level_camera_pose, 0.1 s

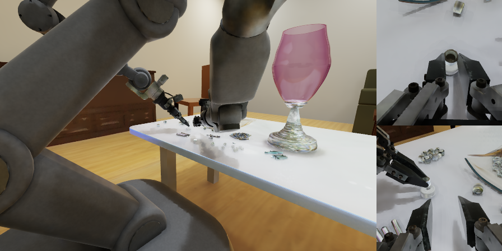R 43 175 757, -23 35 91, 97 0 24, 30. L -4 189 819, 69 70 17, 24 0 -97, 14. Camera 217, 0 23 97, 100 0 0
R511544439477535591597500524030 L499547455569570517524500403014

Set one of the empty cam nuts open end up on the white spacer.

R511544439477535591597500524029 L499548455569570517524500403010
